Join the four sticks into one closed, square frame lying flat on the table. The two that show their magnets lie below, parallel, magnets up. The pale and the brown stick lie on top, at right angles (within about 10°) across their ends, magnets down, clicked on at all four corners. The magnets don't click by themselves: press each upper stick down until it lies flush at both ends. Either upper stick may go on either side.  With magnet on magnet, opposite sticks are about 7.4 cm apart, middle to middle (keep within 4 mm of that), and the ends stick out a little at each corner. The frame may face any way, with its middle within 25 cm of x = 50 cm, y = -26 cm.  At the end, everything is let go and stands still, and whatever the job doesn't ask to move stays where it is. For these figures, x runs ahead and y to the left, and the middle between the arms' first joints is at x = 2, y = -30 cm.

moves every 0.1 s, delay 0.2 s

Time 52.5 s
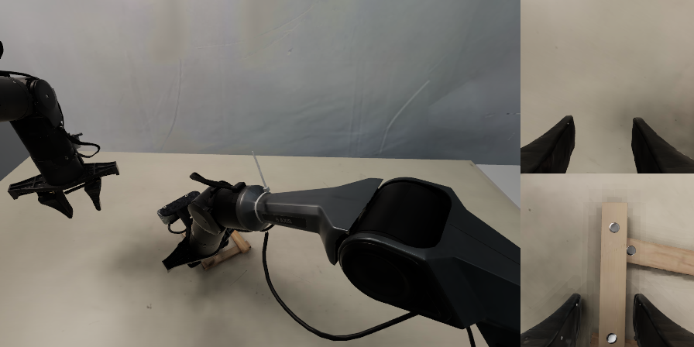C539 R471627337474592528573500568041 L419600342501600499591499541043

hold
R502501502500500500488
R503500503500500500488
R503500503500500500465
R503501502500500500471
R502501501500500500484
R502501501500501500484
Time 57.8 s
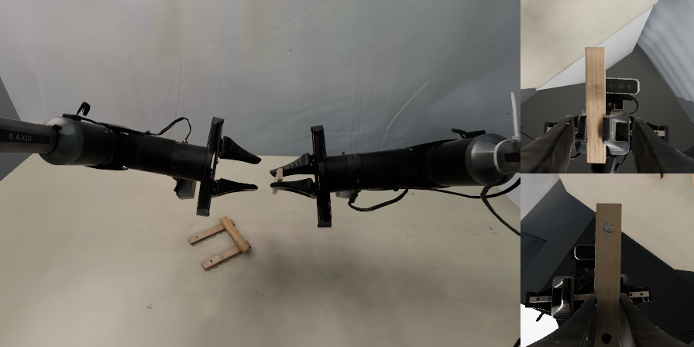C539 R508574339407530520501558418017 L503573342595529510510441580043

R505493499499502504490 L506504499496498498500
R503494499499501503490 L504506499497498499500
R503495498 L502506500497499500500
R503496498 L501506500497499500500
R503496498 L502505500
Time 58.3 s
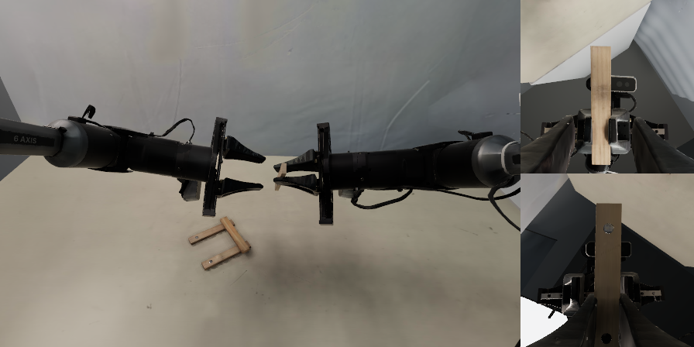C539 R509572339407527523496557418017 L505572341596526510507442581043

R503496498 L502505500
R503496498 L502505500
R503496498 L501506500
R502497499 L502505500
R501498499 L501505500
L501505500
L501505500
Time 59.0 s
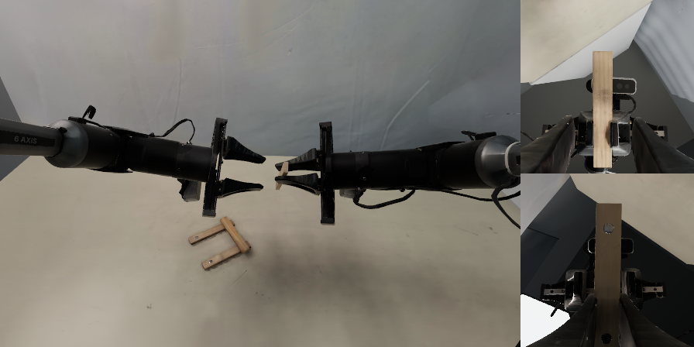C539 R510571339406526523495556418017 L505573341596526510507442581043

L501505500
L501505501
L501504501
L501503500
hold
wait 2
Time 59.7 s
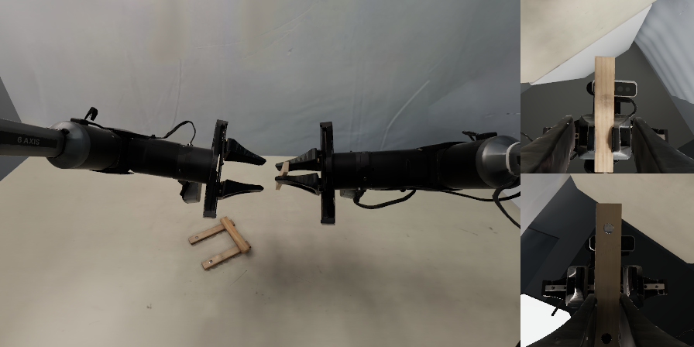C539 R510571339406526523495556417017 L505574341596527510507443582043

hold
L508502501
L513504502499499500500
L516504502498499500500
L515502503499499499495
L512500504500499499495
L510498505
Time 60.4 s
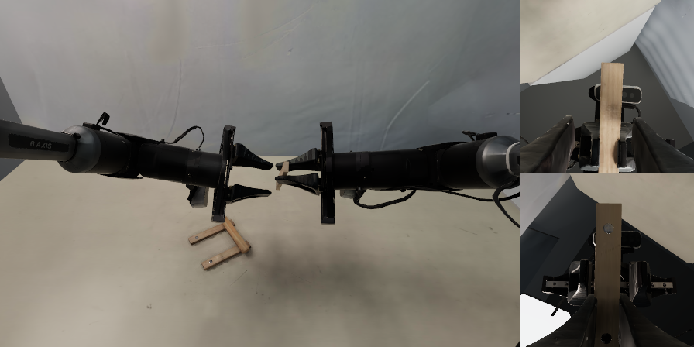C539 R510571339406526523495556417017 L509576341596527510507445583042

L509498505
L507497504
L507498504
L508498503
L506498503
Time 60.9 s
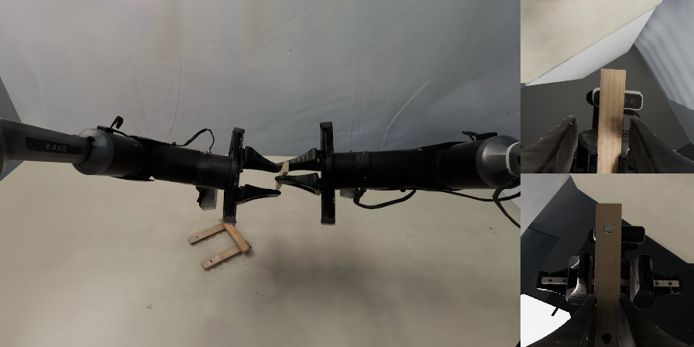C539 R510571339406526523495556417017 L513577342596527510506446584039

L504497503
L502496503
L501495503
L501496503
L501496503
L501496503
L501496503
L501495502
L501496502
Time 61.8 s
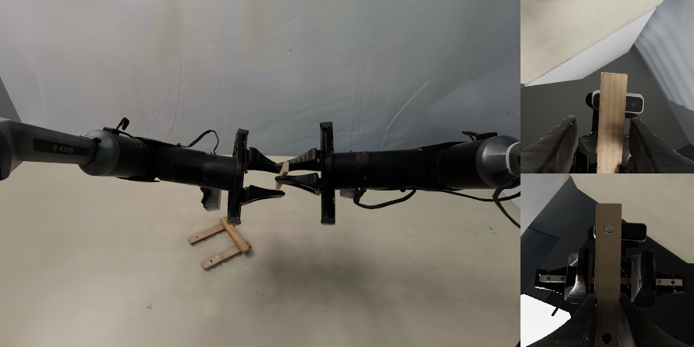C539 R510571339406526523495556417017 L514578342596527511506446584039

L500498501
hold
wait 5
L500499500500500500461
L500499500500500500461
L500499500500500500475
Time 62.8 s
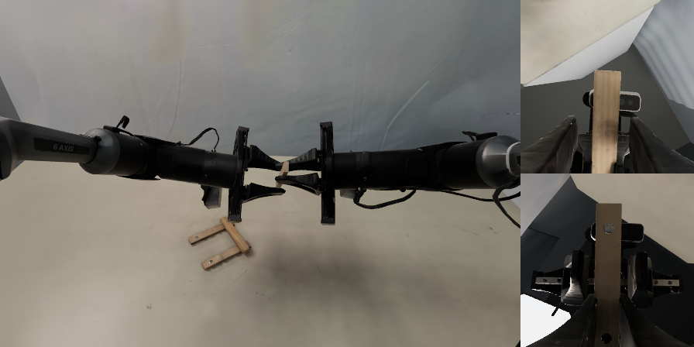C539 R510571339406526523495556417017 L514577343596526511506445584025

L500500500500500500484
L500500500500500500484
L500499500500500500484
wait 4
R500500500500500500524
R500500500500500500525
R500500500500500500519
hold
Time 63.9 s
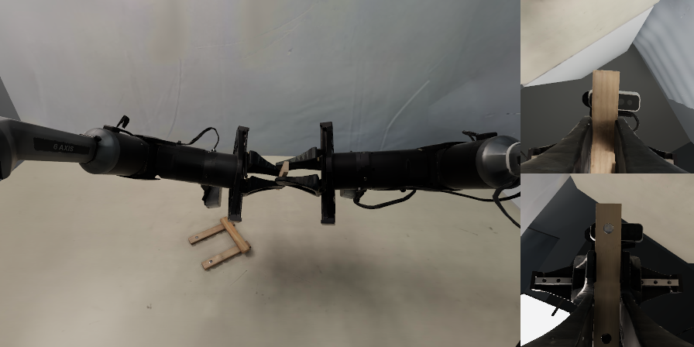C539 R510571339406526523495556417029 L514577343596526511506445583017

hold
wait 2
R512498497
R523495494
R530496500501503498500 L500510492499504505490
R530500506502506496500 L500519485498507510490
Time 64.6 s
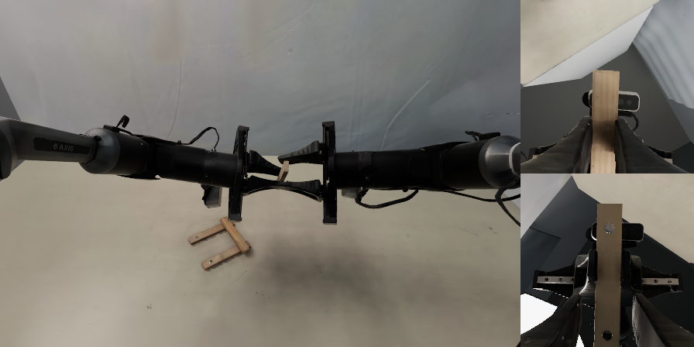C539 R512570339406525524493556417040 L514576343596526511505445583017

R532503511502509495500 L499527479497510515490
R534505514502511494500 L498530476496511518490
R539506516502512492500 L494531476497511520490
R541506517503513491500 L491532477497511520490
R542506515502513491500 L487531479498511521490
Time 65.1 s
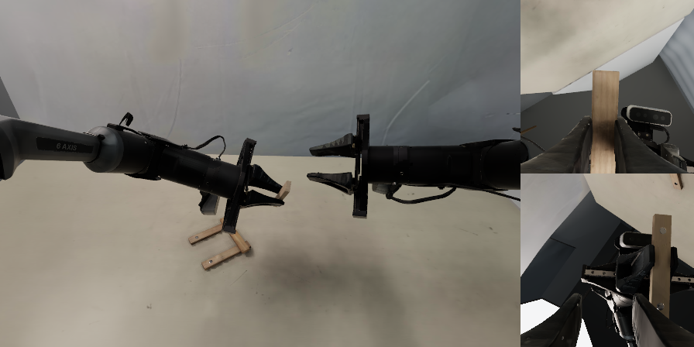C539 R525568343410526535486558420040 L514584336591541500522450584017

R542507514502513492500 L485530481499511522490
R539507511501512492500 L481530483500510524490
R537507509501512492500 L478530485501509525490
R524506506501508494500 L474529489502509525490
R513506503500504496500 L472526493503508525490
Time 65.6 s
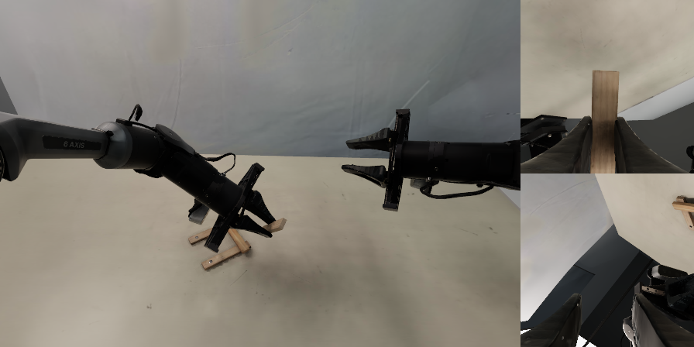C539 R543568349421532552476563426040 L508597327572568485550465579017

R505506501500501497500 L470523497505508524490
R502505500500500497500 L468522499506508524490
R502506500500500497500 L467520503507507524490
R502505500500500497500 L467518506508507524490
R502505500500500497500 L468516511509506523490
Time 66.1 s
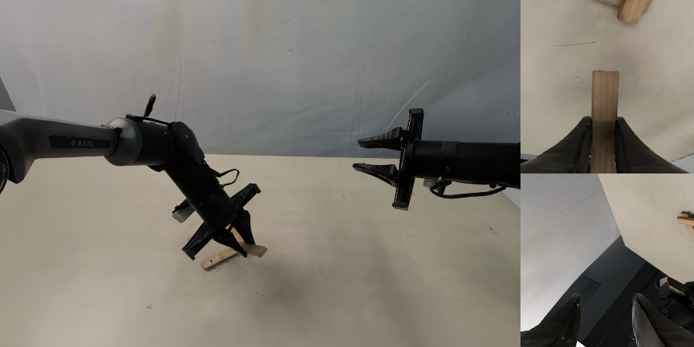C539 R546568350423533555474563427040 L498606325547586482566479572017

R502505500500500497500 L468515514510506523490
R502505500500500497500 L469515517511506522490
R502505500500500497500 L470515518512506521490
R502505500 L472515520512506519490
R501503500 L475514523513506518490
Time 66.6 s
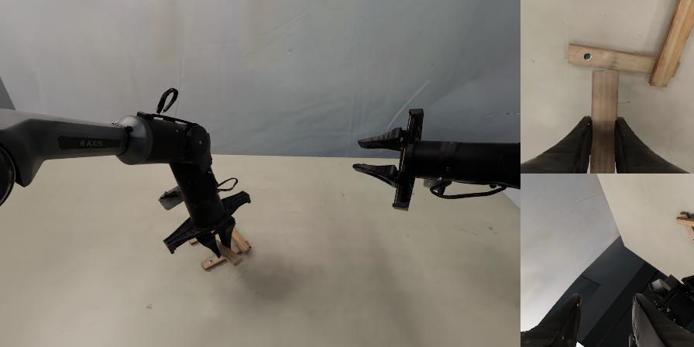C539 R546568350424533555475563427040 L485611329517598490577493563017

R501502500 L483511517509504512490
L487510516509503510490
L489510515508503509490
L489510515508504509490
L491509510505503507490
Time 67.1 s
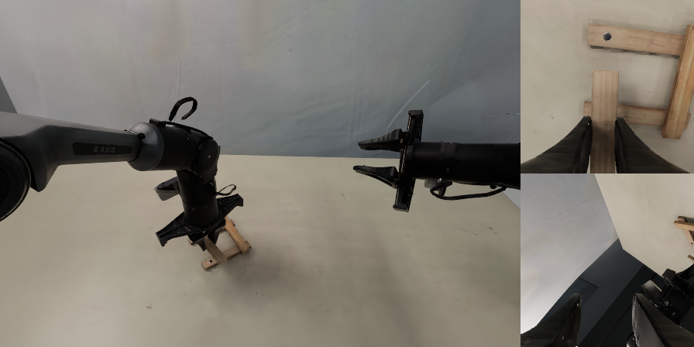C539 R546569350424535555476563427040 L478615335499600503581499558017

L493509509505502506490
L494509507504502505490
L494510507504502505490
L494510507504503505490
L494511506504503505490
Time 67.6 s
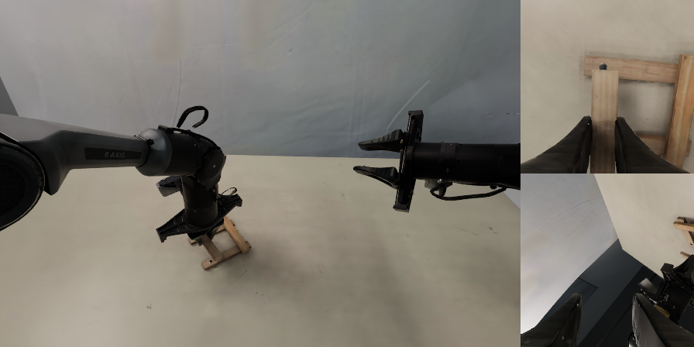C539 R546569349424535555476564427040 L475617340491599511583501556017

L494511505503503505490
L495510503502502504490
L496508501501501503490
L497506499
L497506498
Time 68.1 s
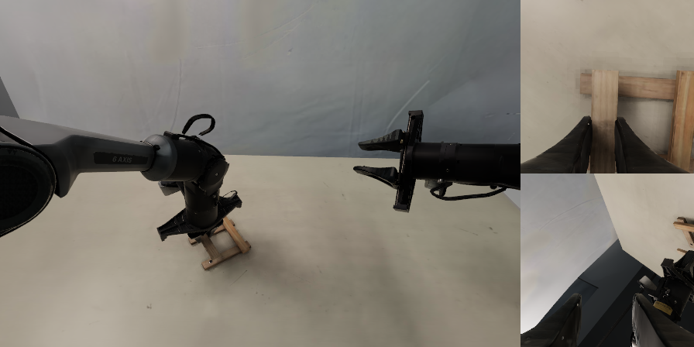C539 R547569350424535555476564427040 L474619343487598516584502554017

L497506498
L497505498
L498505498
L498505498
L498505498
L497505499
L497505499
L498505499
L498504499
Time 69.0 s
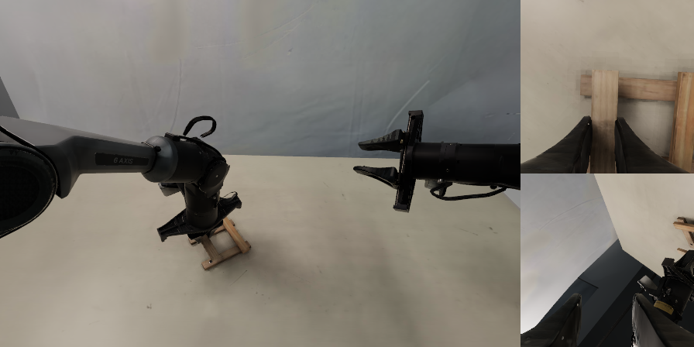C539 R547569350424535555476564427040 L474619342487598517584502554017

L498504499
L498504499
L498504499
L498504499
L498503499
L499502499
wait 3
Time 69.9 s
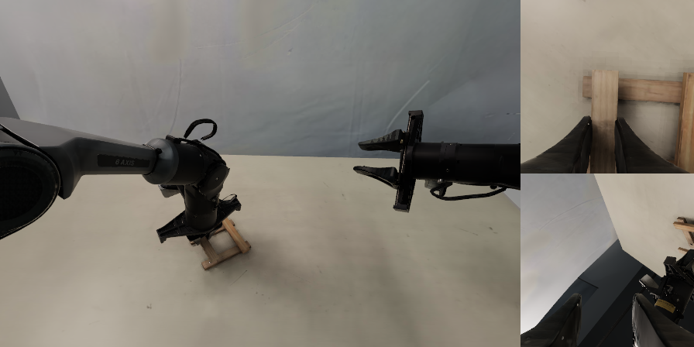C539 R547569350424535555476564427040 L473620342486598516584503554017

L499505500500500501506
L498509500
L497514500
L498516501
L498516500499500500500
L497515498498499501500
L497510498
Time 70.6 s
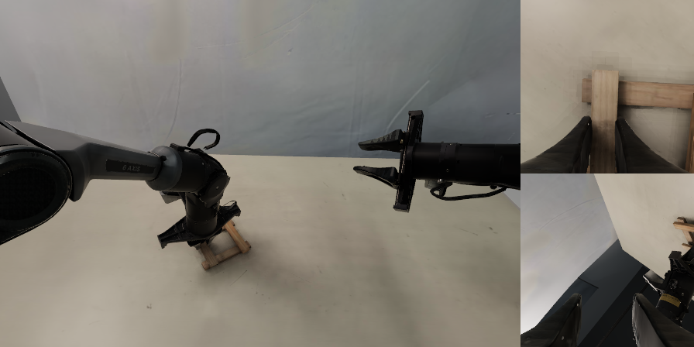C539 R547569350424535555476564427040 L473625342485597516584504554017

L497510496497499501500
L496513495496500502500
L495515494496500502500
L495518493495500502500
L494520492495500503500
L494522491494500503500
L494522491494499503500
L494522491494500503500
L494522491494500503500
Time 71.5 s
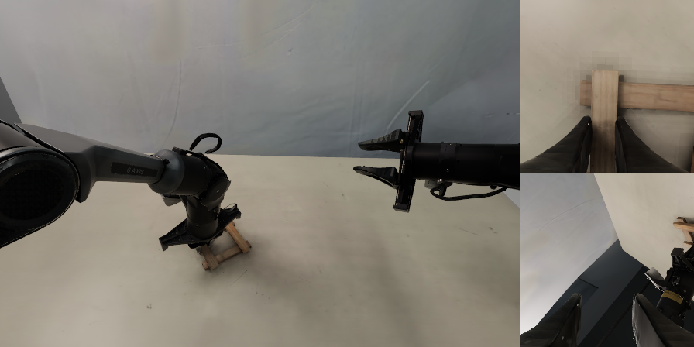C539 R547569350424535555476564427040 L473626342485598516584504554017

L494522491494500502500
L494522491494500502500
L494522491494500502500
L494522491494500503500
L494522491495500503500
L495522491495500503500
L497510496497500501490
L499499501501500499490
L498500501500500500523
L498501500500500500523
L498501500500500500517
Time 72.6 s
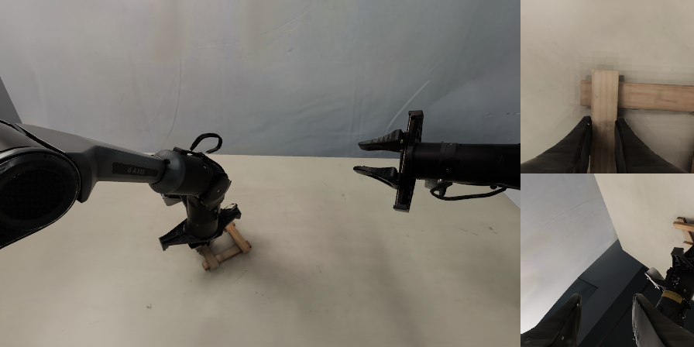C539 R547569350424535555476564427040 L473626342484597516584505554020

hold
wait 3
L499487501
L500474501
L502467499498500497500
L504464496496499495500
